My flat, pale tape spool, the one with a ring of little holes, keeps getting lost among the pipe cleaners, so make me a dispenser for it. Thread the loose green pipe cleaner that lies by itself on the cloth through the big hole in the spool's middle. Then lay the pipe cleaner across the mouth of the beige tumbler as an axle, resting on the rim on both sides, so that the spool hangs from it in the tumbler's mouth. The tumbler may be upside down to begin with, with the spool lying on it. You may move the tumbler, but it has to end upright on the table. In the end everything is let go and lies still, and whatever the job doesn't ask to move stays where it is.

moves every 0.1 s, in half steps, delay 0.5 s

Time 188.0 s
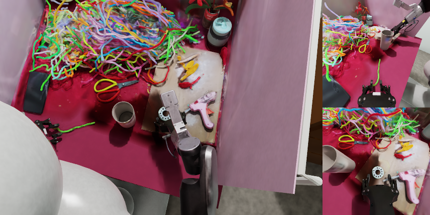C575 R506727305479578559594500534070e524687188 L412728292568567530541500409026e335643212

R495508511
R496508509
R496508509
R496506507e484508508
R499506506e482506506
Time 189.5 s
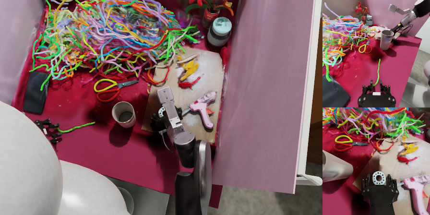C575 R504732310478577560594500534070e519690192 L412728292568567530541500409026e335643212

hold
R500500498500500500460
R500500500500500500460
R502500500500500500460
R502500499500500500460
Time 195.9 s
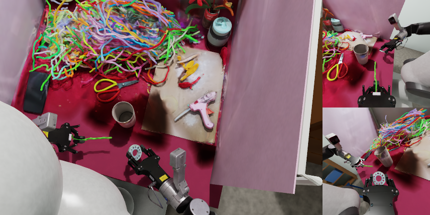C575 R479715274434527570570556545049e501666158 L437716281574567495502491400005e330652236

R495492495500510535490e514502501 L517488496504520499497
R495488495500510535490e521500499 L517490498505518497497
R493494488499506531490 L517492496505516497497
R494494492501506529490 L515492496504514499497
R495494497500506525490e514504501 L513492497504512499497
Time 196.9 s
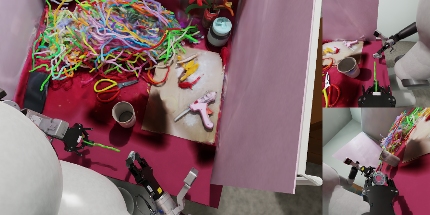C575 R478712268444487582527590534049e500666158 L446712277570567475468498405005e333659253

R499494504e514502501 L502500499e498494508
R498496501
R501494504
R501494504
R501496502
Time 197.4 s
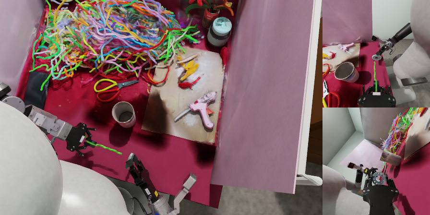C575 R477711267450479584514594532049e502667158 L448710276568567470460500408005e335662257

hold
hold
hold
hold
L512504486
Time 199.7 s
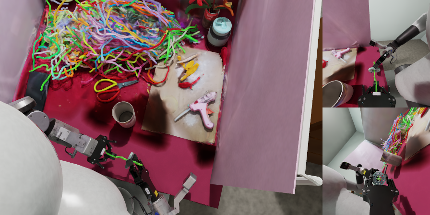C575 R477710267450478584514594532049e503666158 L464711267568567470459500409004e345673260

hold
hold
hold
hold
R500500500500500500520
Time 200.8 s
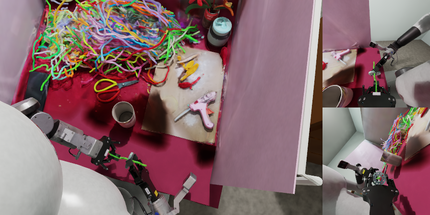C575 R477710267450478584514594533057e503666158 L467710266568567470460500408004e348676261

R514506475
R529514449
R536524437
R538524437e546478489
R522516462e547484495
R502510484 L509484523502494500497
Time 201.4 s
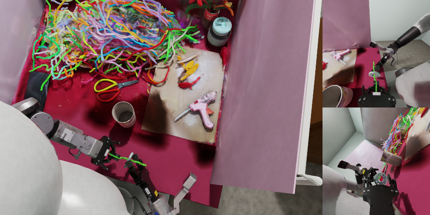C575 R477710267450478584514594533067e503666158 L467710266568567470460500408004e348676261

R499504496 L520466544502488500497
R500504498 L523464543503490497497
Re526496502 L522462544503490497497
Re532496504 L523460551502486499497
R497504495 L520464544504490499497
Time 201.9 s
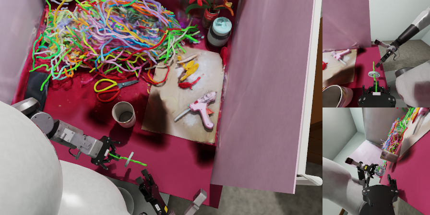C575 R485713255450477584514593533067e511662156 L467710267568568471460500408004e349676262

R500500500 L510466546502488499497e513498530
L502464558502484499497
Re532498506 L498476543502490500497
Re535498507 L483484537500490500497
L471488542498486500497
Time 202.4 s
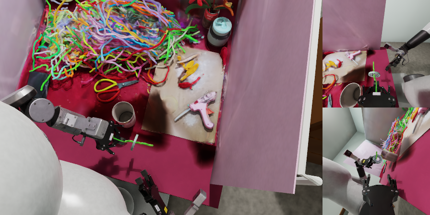C575 R484714255450478584514593533067e515662156 L472701278571568480471502404004e355679267

L470492540498486500497
L473494528498490500497
L476496523498492501497
Re529500507 L479498518498494501497
Re529500507 L482500514
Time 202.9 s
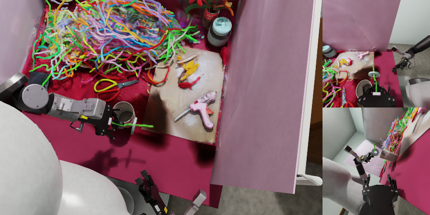C575 R484714254450478584514594533067e518661156 L471694290573567488481503402004e356678271

L485502513498496500497e482486498
L487502511
L487502513500496502497
L489500512
Re525500508 L487502509498496500497
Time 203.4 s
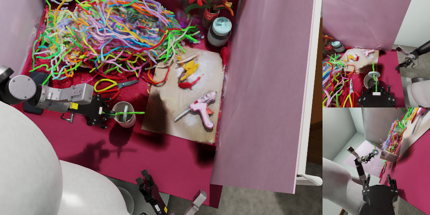C575 R485713255450478584514593533067e520661157 L465692296574567493489502401004e352676269

Re525500508 L492504506
L495504503
hold
hold
hold
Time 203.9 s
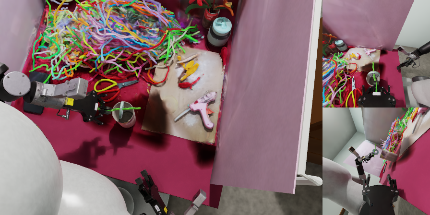C575 R484713255450478584514594533067e522661157 L462692299574567494492501400004e349674268

hold
hold
hold
hold
L504520501
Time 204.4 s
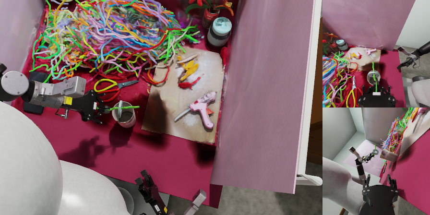C575 R484713255450478584514594533067e524661158 L462692300574567495492500400004e349674267

L506536501
L502528499
L500522498
L500524498
L501524496
L500514498
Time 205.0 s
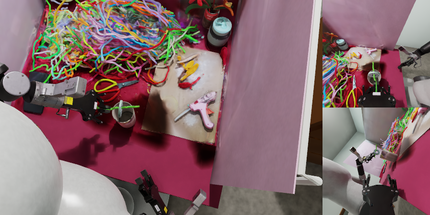C575 R484713255450478584514593533067e525661158 L462693300574567495493501400004e348674267

L502512499
L502514499
L500514498
L500514498
L500512498
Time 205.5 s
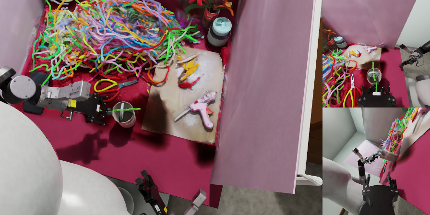C575 R484713255450478584514593533067e525661158 L462700300574567495493500400004e348675264

L500510498
L500506500
hold
hold
hold
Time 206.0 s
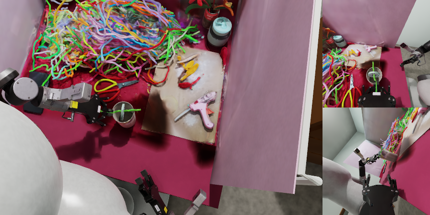C575 R484713255450478584514593533067e525661158 L462703300574567495493500400004e348675263

L502500499500500500519
L502500499500500500519
L500500500500500500515
hold
hold
hold
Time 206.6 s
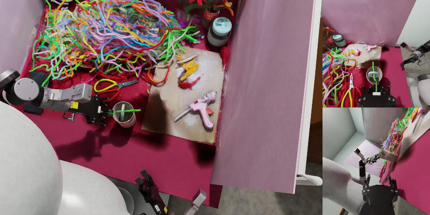C575 R484713255450478584514593533067e525661158 L462705300574567495493500400005e348675263

hold
L500480500500500500507
L500462500500500500507
L498442501502500500540
L493436502502500500540
L497458503502500499530
L500486502502500499511
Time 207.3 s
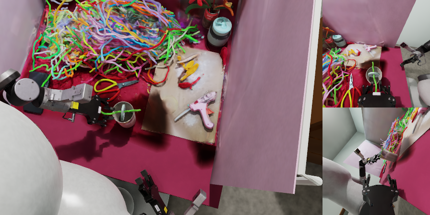C575 R484713255450478584514593533067e525661158 L462704300574567495493500400023e348675263

hold
hold
hold
hold
hold
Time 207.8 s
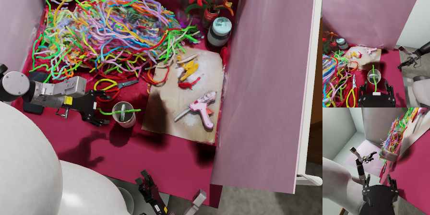C575 R484713255450478584514593533067e525661158 L461694300574567495493500400068e348674267

hold
hold
hold
hold
hold
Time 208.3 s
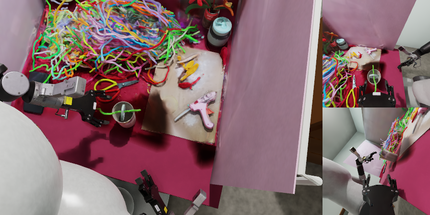C575 R484713255450478584514593533067e525661158 L461693300574567495493500400069e348674267

hold
hold
hold
hold
hold
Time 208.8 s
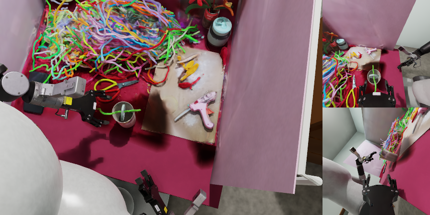C575 R484713255450478584514593533067e525661158 L461693300574567495493500400069e348674267

done
